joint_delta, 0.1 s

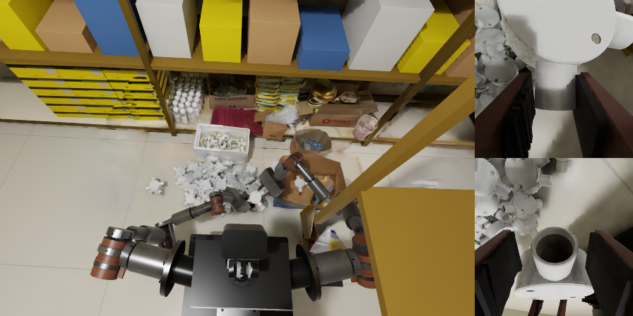R joints -52 71 56 -80 62 95 99, 406 -131 279, -21 38 -90, -82 -57 -5, 42. L joints -101 -98 148 -102 -6 77 -23, 346 -41 273, 17 -57 -80, -79 -56 23, 23. Camera -89 23 1607, 47 0 -88, 3 -100 2

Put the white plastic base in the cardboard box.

R500500500500500500500501 L496499500494495506501477
